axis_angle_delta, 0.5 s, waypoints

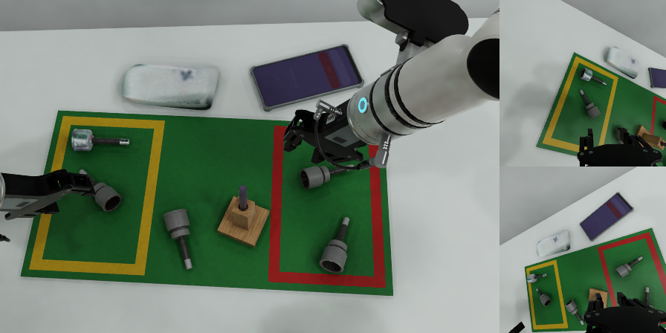R 391 -98 175, 24 33 -91, -30 -87 -39, 31. L 373 196 130, 29 -31 -90, 20 -90 38, 48. Camera 100 -4 763, 42 -4 -91, -9 -100 0

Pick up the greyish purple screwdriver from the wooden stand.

right position: -2.3 7.8 -0.3; rotation: -0.81 0.58 0.02 24.0; gripper: 2.9
left position: -1.0 -3.7 -0.7; rotation: 0.63 0.75 -0.17 23.8; gripper: 4.7
